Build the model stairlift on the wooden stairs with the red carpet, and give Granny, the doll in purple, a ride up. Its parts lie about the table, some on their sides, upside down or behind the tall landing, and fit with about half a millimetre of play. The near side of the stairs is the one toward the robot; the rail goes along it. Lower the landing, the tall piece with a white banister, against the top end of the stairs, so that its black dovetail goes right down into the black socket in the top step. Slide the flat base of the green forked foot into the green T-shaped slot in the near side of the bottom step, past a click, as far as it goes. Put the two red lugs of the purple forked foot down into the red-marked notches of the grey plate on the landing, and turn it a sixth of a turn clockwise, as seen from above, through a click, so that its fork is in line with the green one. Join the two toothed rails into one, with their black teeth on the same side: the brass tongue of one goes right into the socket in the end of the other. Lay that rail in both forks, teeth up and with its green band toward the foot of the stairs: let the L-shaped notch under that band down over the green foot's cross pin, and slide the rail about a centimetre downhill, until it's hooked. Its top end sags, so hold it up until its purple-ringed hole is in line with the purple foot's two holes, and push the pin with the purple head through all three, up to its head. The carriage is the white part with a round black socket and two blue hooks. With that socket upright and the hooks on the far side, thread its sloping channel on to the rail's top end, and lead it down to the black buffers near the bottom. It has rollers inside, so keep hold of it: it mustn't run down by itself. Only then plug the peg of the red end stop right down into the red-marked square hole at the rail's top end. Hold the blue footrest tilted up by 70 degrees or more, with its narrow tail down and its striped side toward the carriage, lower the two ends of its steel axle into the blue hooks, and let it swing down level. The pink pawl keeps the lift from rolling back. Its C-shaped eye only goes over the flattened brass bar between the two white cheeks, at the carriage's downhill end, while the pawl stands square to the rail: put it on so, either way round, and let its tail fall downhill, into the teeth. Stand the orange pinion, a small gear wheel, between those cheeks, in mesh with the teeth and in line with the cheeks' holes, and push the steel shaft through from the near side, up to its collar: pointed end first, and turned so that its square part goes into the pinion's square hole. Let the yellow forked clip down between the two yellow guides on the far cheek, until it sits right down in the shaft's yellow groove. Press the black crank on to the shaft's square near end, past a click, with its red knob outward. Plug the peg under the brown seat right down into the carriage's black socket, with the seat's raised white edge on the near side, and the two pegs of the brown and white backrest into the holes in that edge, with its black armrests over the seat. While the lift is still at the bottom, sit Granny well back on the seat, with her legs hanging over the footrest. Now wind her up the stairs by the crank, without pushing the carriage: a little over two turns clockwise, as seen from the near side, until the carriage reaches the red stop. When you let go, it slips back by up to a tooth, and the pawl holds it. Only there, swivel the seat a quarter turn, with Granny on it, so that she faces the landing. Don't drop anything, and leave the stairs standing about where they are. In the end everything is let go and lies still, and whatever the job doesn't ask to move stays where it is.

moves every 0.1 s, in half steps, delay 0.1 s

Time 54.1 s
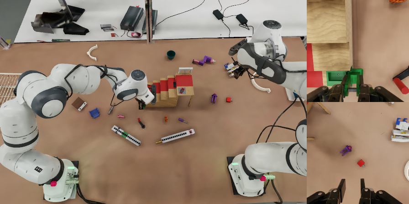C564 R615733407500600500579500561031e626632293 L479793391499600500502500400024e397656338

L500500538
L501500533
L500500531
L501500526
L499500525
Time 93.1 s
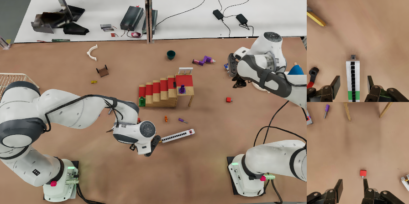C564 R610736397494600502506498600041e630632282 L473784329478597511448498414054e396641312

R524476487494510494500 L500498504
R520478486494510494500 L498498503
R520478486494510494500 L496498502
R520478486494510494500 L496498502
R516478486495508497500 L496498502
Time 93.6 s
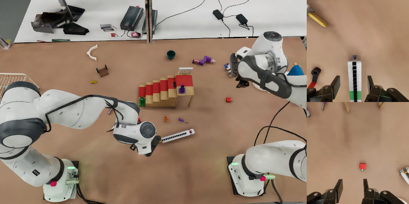C564 R614736397500600502508498600041e630633282 L473784329478597513448499415054e396641312

R510478487494508499500 L496498502
R506480487495508501500 L496498500
R503480488495508501500 L496498500
R503480488495508501500 L496498500
R503480488495508501500 L496498500
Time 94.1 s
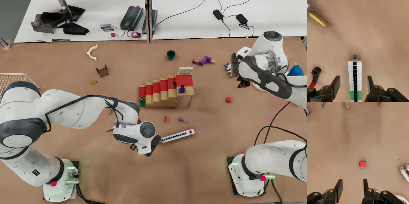C564 R616735396501600502508498600041e630633281 L473784330478597513448499415054e396641312

R502482489495506501500 L496498500
R500488493 L496498500
R498496496 L497498501
R497502498 L497496501
R496504500 L499496502
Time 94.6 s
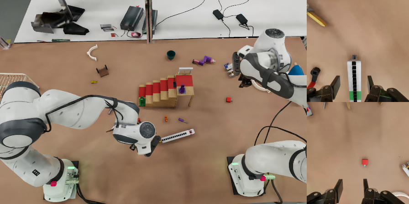C564 R616732395501600500511500599041e630633281 L473784329478597513448499415054e396641312

R496504500 L499496502
R496504500
R496504500
R496504500
R496504500
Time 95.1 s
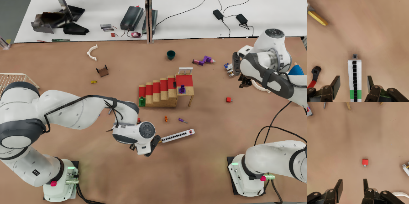C564 R616733395501600500511500599041e630633281 L473783330478597513448500415054e396641312

R497504501
R497504501
R499504502
R499504502
hold
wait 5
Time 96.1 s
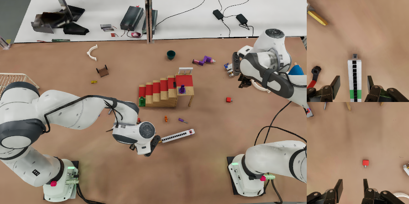C564 R616733395500600499511501599041e630633281 L473783330478597513448500415054e396641312

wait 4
L497518501
L495534504498500503500
L491548506
L493558508
L498556503495500504500
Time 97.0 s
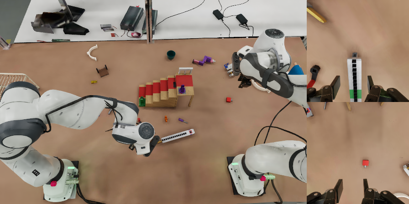C564 R616733395500600499511501599041e630633281 L471785331478596514447501415054e396641312

L500554500495498504500
L502548501
L506542501
L508536502
L508534502
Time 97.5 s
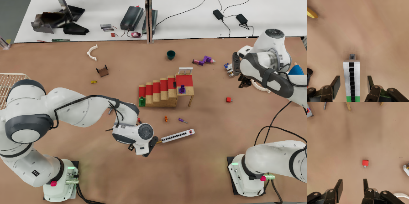C564 R616733395500600499511501599041e630633281 L469792331476596513448499415054e399644316

L507534504
L508530502
L508528502
L509526501
L509524501
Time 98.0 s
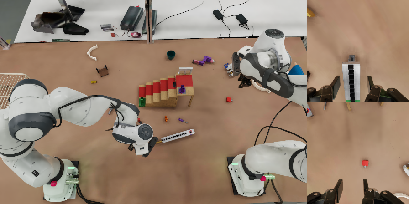C564 R616733395500600499511501599041e630633281 L469794331476596513448499415054e400645318

L511522502
L511520502
L511520502
L511518502
L511518502
L511518502
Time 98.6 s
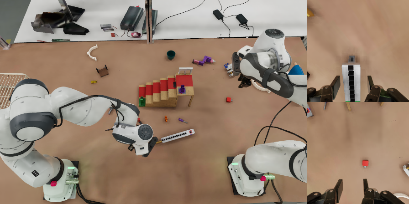C564 R616733395500600499511501599041e630633281 L469795331476596513448499415054e401645318

L509514501
L504508500
hold
L499496502
L499492502
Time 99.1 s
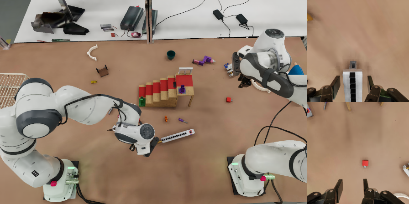C564 R616733395500600499511501599041e630633281 L470798331476596512448497414054e403647321

L497492501
L496494502
L495494501
L495494501
L495494501
L495494501
L495494501
L495494501
L495494501
L495494501
L496494500
L497496498
L497498498
hold
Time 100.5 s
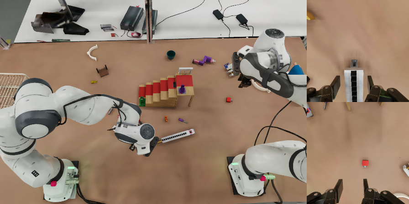C564 R616733395500600499511501599041e630633281 L470797332476596512448498415054e402647320

hold
hold
hold
hold
L501502498498500499460
L501502498498500499460
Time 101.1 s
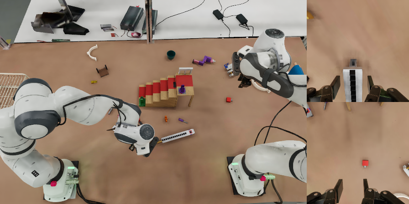C564 R616733395500600499511501599041e630633281 L470797332476596513448498415054e402647320

L501502498498500499460
L501500498498500499462
L501502498498500499467
L501502498498500499467
L501500498498500499467
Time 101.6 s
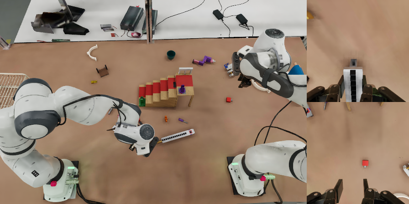C564 R616733395500600499511501599041e630633281 L470797332476596513448498415033e402647320

hold
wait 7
R491492492500506500514
R480484483501512503514
R460496469500528504513
R445510455499540506500
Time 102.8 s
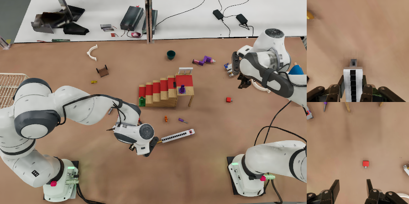C564 R613733394499600499516502599055e630633281 L470797332476596512448498415033e402647320

R440522445499548506500
R441532439499552506500
R449534438499554506500
R455534442500554507500
R460532446501554505500
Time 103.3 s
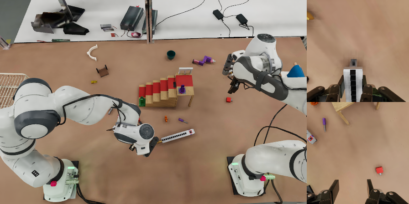C564 R601738387492600494546509588054e629633280 L470797331476596512448498415033e402647320

R463532449501554505500
R465532450500554504500
R466532451500554504500
R470530454498556503500
R471530455498556503500
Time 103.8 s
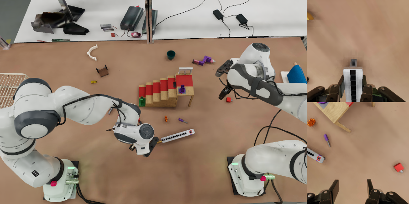C564 R592744380486599492573516567054e628633278 L470797331476596512448498415033e402647320

R472528457498556503500
R472528457498554503500
R475528457496554502500
R477530458496554502500
R478530459495556501500
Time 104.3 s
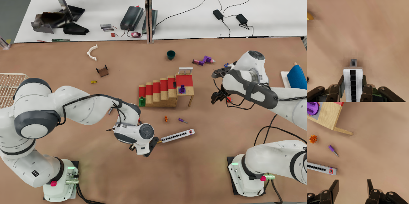C564 R583750374479597490590524537054e626634277 L470797331476596512448498415033e402647320

R478530459495556501500
R478530459495556501500
R477530460493554500500
R479530461493554500500
R479530461491554499500
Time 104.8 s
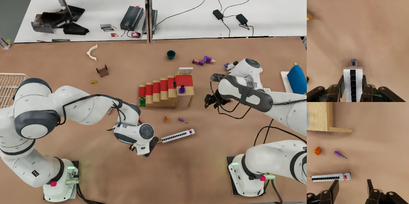C564 R576754369473595488596528506054e625634276 L470797331476596512448498415033e402647320

R481530463491554499500
R481532463489554498500
R482534464489554498500
R482536464488554497500
R481538465488552497500
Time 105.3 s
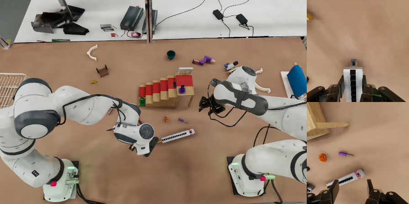C564 R567759362466593487590529468054e624634275 L470797331476596512448498415033e402647320

R481540465485552498500
R479544466485552498500
R479546466483552497500
R478550468481552496500
R476552467480552497500
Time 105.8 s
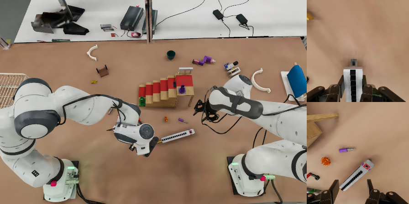C564 R560763356460591487576525440054e623634276 L470797331476596512448498415033e402647320

R476554467479552496500
R477556465479550496500
R475558464478550494500e475496534
R473560463478550494500e471496541
R472560465478546494500
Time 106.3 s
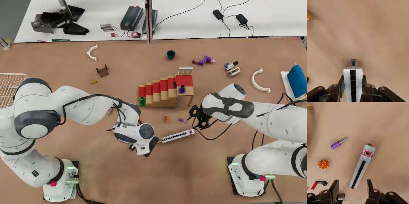C564 R550770349454587485553514416054e621633282 L470797331476596512448498415033e402647320

R476556469483540494500
R480550479484532495500
R488540488490524494500
R496538495494516494500
R500536500499512495500
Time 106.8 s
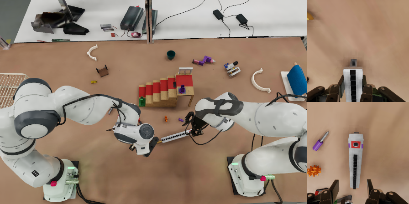C564 R543778342450585484534501406054e616633291 L470797331476596512448498415033e402647320

R504534500501508494500
R507534500504504493500
R509532501506502494500
R509530501506502494500
R509530501505502496500
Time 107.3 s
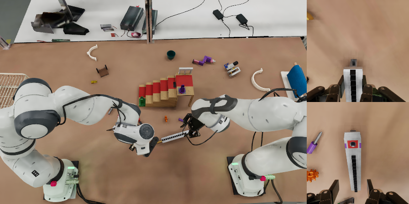C564 R541782342450585484529499404054e613633298 L470797331476596512448498415033e402647320

R511526502505500496500
R514522504506500494500
R517516506506500494500
R519512504508500495500
R519510504508498495500
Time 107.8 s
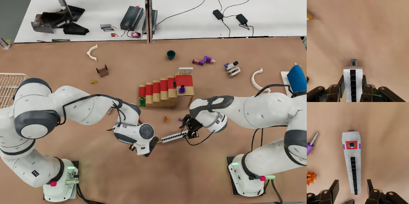C564 R540784341450585483529498404054e612633301 L470797331476596512448498415033e402647320

R520510505508498495500
R520508503506498494500
R517506499
R514504497
R511502497
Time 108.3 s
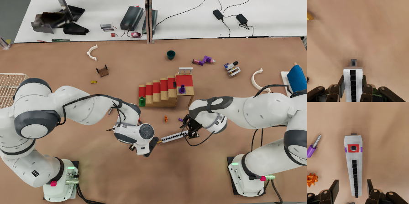C564 R541785342452587486529501404054e611634302 L470797331476596512448498415033e402647320

R507500500
R505498503
R502496504
R500496504
R499496502
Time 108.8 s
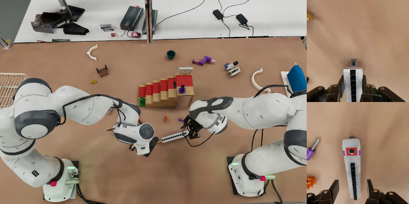C564 R542786342452587486529500404054e611634302 L470797331476596512448498415033e402647320

R499496502
R498496499
R497496501
R497496501
R499496502
R499496502
R499496502
R499496502
R498496499
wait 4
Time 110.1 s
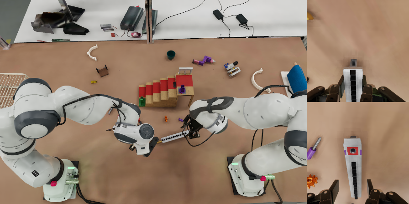C564 R542785342452587486529501404054e611634302 L470797331476596512448498415033e402647320

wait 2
R493516496
R485530493
R477544491
R474554493
R473556495
R472556497
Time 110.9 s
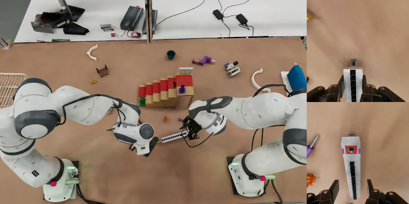C564 R541787341451586487530503405054e610634304 L470797331476596512448498415033e402647320

R474554496
R477550495
R481544496
R481542496
R483542497
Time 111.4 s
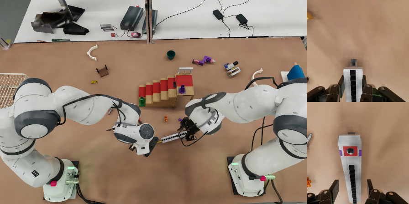C564 R537792340450586486530502405054e607637313 L470797331476596512448498415033e402647320

R485538498
R489536498
R491536499
R494532499
R496530500
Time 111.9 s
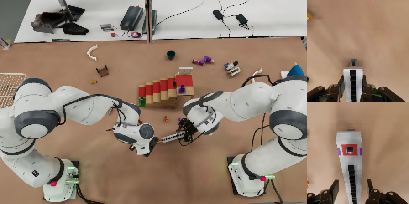C564 R536794340450586486530502405054e605638316 L470797331476596512448498415033e402647320

R497530501
R497528501
R499528502
R498526499
R500524496
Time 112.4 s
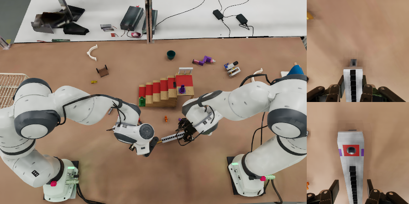C564 R535795340451586487530502405054e604639318 L470797331476596512448498415033e402647320

R500518496
R502508497
hold
R500494500
R500492500
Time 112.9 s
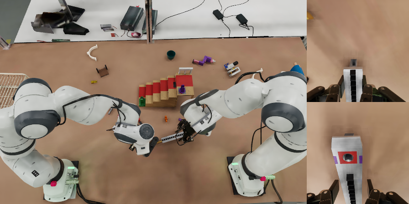C564 R535799340452587485529500404054e602641322 L470797331476596512448498415033e402647320

R502492501
R502492501
R502492501
R502492501
R502492501
R502492501
R503492499
R502494497
R503498495
R505500491
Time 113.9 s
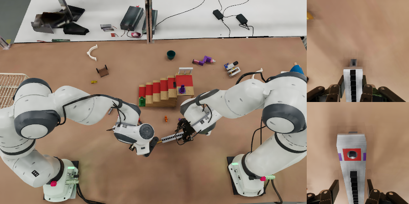C564 R535797341452587486529501404054e603640322 L470797331476596512448498415033e402647320

R505500491
R503500495
hold
hold
hold
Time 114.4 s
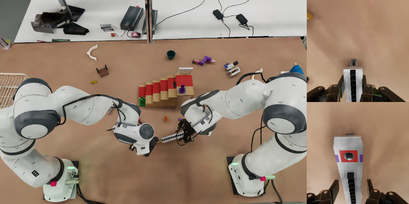C564 R536798340452587486530501405054e603640321 L470797331476596512448498415033e402647320

hold
R498500499499502502460
R498500499499500502460
R498500499499500502460
R500500500499500502462
R500500500500500500468
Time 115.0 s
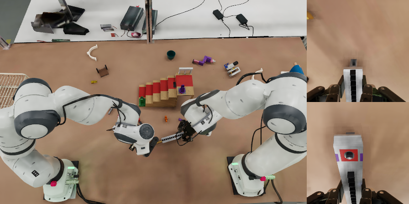C564 R535797340452587486529501404033e603640321 L470797331476596512448498415033e402647320

R499500502500500500468
R499500502500500500468
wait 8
R499494502 L502494501
R500488500 L501488503
R500480500 L501480503
R500472500 L501472503
R503464499 L499462502
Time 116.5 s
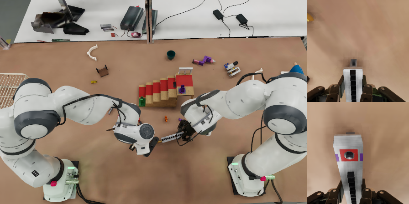C564 R535797340452586486528500404033e603640320 L470796332476596512448498415033e402646319

R503458499 L497454498
R505454499 L493450496
R505450499 L490446497
R506440501503500499490 L487440502
R507428504503502499490 L486434508
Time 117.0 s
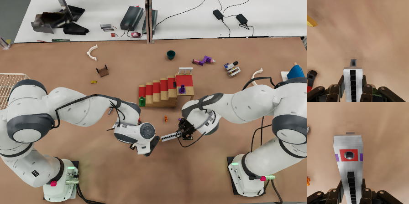C564 R535790340452586485528499404033e607636309 L472789332477596514447499415033e398643315

R506408518503512499490 L483426527497492501490
R507392527503522499490 L482418545497488501490
R506374541504534498490 L483410567498482499490
R507360546505542499490 L486402581498478499490
R506354553504548500490 L489398587498476499490
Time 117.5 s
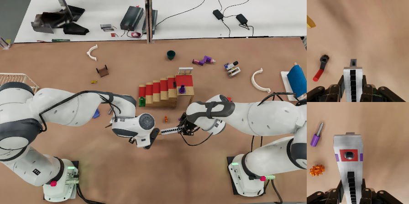C564 R534773345452587492513497401033e615634288 L470775341476596513453500412033e392639310

R506350553505550503490 L492396591498474499490
R497358555505548503490 L494398590497472501490
R489364557504542505490 L494400590496472500490
R471394548504530505490 L497410582494474499490
R453422542502518504490 L499420574494478499490
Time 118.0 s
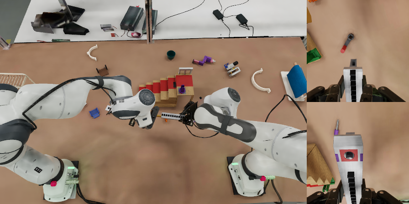C564 R534751353451587507484499401033e624637265 L470758357475596512466503406033e388637307

R444446534502510504490 L498438557494482499490
R437466530 L504448544492486498490
R439476526 L509458536491488499490
R441484525 L510466530491490499490
R442488526 L511474528491492499490
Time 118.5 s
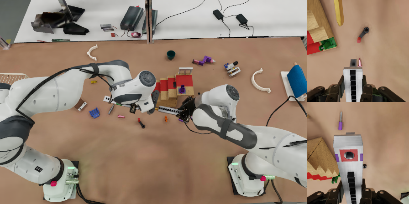C564 R530744356451587511477500403033e623639261 L470745368474596511475505403033e387637308

R451488527 L517488518489494498490
R457488525 L523500509489496498490
R464488525 L526510504488496500490
R466486521 L528514500488496500490
R469486521 L532514498488496500490
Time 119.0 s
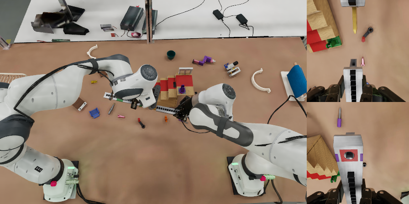C564 R527745357451587511477499403033e621638264 L472741371474596511477505403033e388637309

R469486521 L533514496488496500490
R471488517 L529514499491496499490
R479496511 L522514499491496499490
R490502505 L516514500493496500490
R498504503 L511512502493494500490
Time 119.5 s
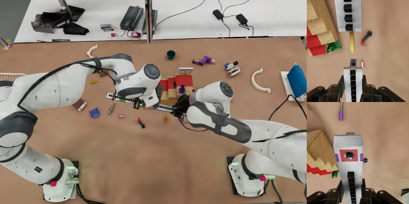C564 R523743359450586511478500402033e620637267 L475741370475596510476504403033e389638312

L509512501493494500490
R505498499 L509512501493494500490
R505496499 L509512501495496501490
R505496496 L509510501496496500490
R505496496 L506506501
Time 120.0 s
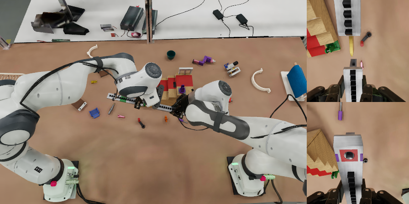C564 R522743360450586511477499403033e619636269 L476742370474596507477501403033e390639313

R505496496
R505496496 L497498501
R505496496 L495494501
R503496495 L494496499
R503496495 L494496499
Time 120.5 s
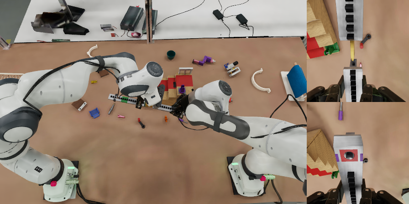C564 R523743360450586511478499403033e619636269 L477743370475597506478500402033e391640315

R503496495 L494496499
R503498495 L494496499
R505500496 L494496499
R506502494 L494496499
R507504497 L494496499
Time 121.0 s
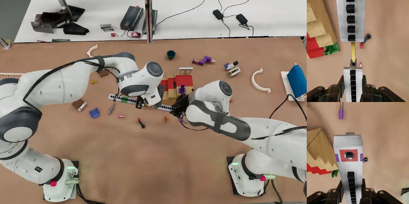C564 R523742359450586511478500402033e620636268 L477743370475597506478500402033e391640315

R504502498 L494496499
L494498499
L494500499
L496500500
hold
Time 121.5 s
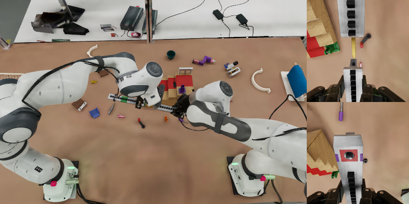C564 R523743359450586511478500402033e620636268 L476742370475596506478501402033e391640315

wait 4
R492502502
R489504503501500503490
R484506504502500504490
R478510505504500505490
R474512508505500508490
R471516508503500507490
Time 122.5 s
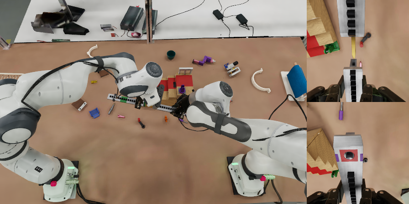C564 R522742359449585512478501402033e620636268 L476742370474596507478501402033e390639314

R476520509
R479522508
R481520507
R480516506
R480514506
